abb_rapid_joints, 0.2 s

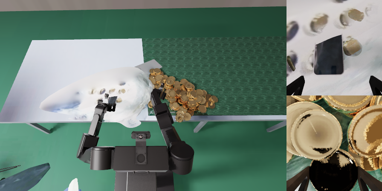R joints -52 -8 15 -21 -17 -42 46, 626 -160 19, 33 -26 -91, -47 -88 8, 72. L joints 14 -31 -10 103 35 1 -68, 469 277 168, 64 -18 -75, -26 -97 1, 100. Camera -116 -24 1392, 47 2 -88, 0 -100 -2
T_ROB_R: MoveAbsJ [-51.8,-7.8,15.4,-20.8,-17.1,-41.7,46.4], vmax, fine, tool0;
T_ROB_R: g_MoveTo 72.0;
T_ROB_L: MoveAbsJ [13.9,-31.4,-10.5,103.3,34.7,1.4,-67.5], vmax, fine, tool0;
T_ROB_L: g_MoveTo 99.5;

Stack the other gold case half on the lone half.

T_ROB_R: MoveAbsJ [-44.5,-5.8,19.4,-35.8,-13.3,-42.6,54.8], vmax, fine, tool0;
T_ROB_R: g_MoveTo 31.8;
T_ROB_L: g_MoveTo 100.0;
